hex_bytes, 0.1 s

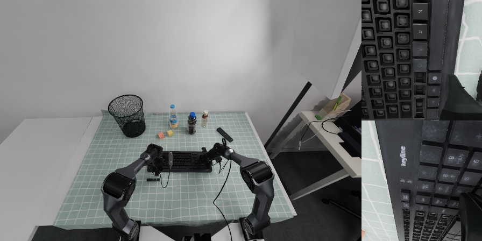R 122 879 431, -42 90 11, 9 17 -98, 0. L -135 859 375, -1 100 0, -1 0 -100, 25. Camera 918, 0 74 67, 100 0 0

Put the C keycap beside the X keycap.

800800800800800800FFF817775830800800800C00
